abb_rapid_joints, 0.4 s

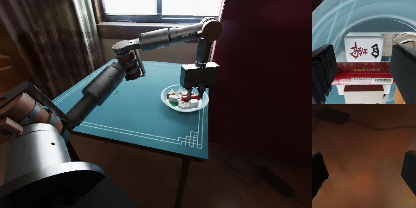R joints -102 78 112 -98 24 45 -11, 651 -465 -364, 73 -1 -69, 1 -100 3, 72. L joints -16 65 -2 -68 -101 103 70, 674 285 67, 0 1 -100, -80 59 1, 47. Torso joints 155. Base. Head 41 37. Camera 133 49 439, 61 53 -59, 65 -76 -1
T_ROB_R: MoveAbsJ [-102.2,78.0,112.0,-98.2,23.9,45.1,-11.3], vmax, fine, tool0;
T_ROB_R: g_MoveTo 71.9;
T_ROB_L: MoveAbsJ [-16.1,65.0,-2.0,-67.7,-101.1,102.6,69.9], vmax, fine, tool0;
T_ROB_L: g_MoveTo 46.7;
Set_torso [155.1];
Set_base [0.0,0.0,0.0];
Set_head [40.7,37.2];

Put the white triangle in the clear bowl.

T_ROB_L: MoveAbsJ [-16.6,65.2,-2.1,-67.1,-101.3,103.1,70.1], vmax, fine, tool0;
T_ROB_L: g_MoveTo 71.9;
